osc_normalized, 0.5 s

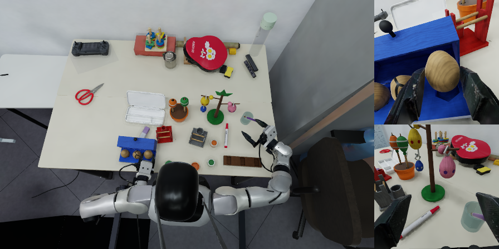R 324 -279 151, 69 71 -17, 72 -70 -1, 82. L 186 178 60, 96 -5 -28, -12 -96 -24, 41. Camera -5 -18 1004, 35 2 -94, 6 -100 0

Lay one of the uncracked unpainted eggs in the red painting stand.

[0.000, 0.000, 0.000, 0.000, 0.000, 0.000, -1.00, -0.001, -0.001, -0.009, 0.000, 0.000, 0.000, 1.00]
